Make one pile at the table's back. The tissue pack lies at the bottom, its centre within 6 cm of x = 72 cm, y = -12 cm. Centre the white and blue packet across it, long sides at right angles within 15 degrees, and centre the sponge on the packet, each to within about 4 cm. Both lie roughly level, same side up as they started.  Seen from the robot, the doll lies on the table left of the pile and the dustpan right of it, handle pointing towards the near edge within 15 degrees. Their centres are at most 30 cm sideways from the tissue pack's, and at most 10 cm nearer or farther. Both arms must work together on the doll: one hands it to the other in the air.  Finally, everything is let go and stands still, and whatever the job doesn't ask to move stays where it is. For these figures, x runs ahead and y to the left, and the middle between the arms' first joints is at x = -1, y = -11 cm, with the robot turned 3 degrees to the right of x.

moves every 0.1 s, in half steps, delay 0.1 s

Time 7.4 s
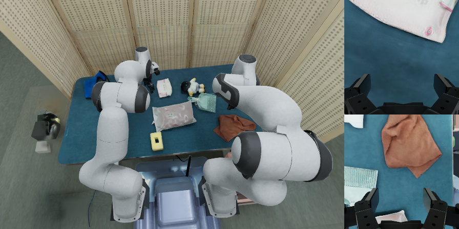C559 R581724399502600501496501400060e565612291 L451762453500600492560493420085e449643353

R577570577498506502500 L386482433494460501500
R575568577500506502500 L387484436494462501500
R575570577500506502500 L387484436494462501500
R573570577500506500500 L387484436494462501500
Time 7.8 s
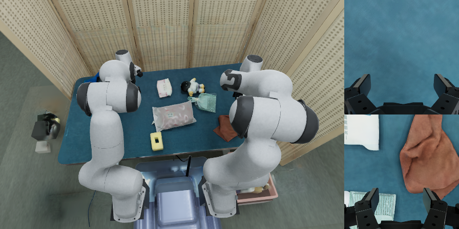C559 R598739414501600501491501400060e568615316 L426758440501599488581492442085e442635346

R573570577500508500500 L388484434494462503500
R575570579500508500500 L388484434494462503500
R575572577500506502500 L388484434492462503500
R577572577500506502500 L385486435492462503500
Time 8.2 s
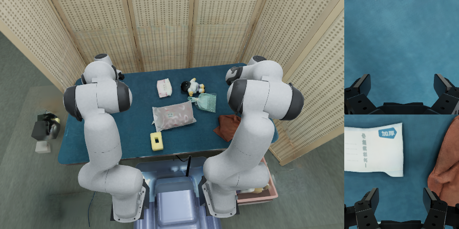C559 R613754429501600500485500401060e573626338 L401755426503599484595492468085e436630342

R570566575500506502500 L385486437491462505500
R562560568500506502500 L387486436491460507500
R543544552500506502500 L395484438491458507500
R535532537 L401484445491458507500
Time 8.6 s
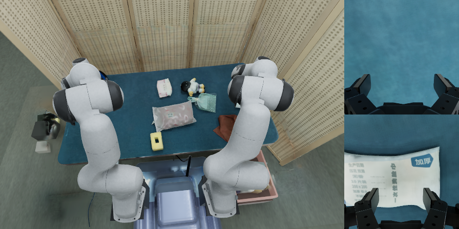C559 R627767443501600500480500402060e579639353 L376752413504598479600496499085e430629340

R512514517 L427488461491468505500
R501502508 L448492473493476505500
R496498500 L483498492496488502500
L496500498
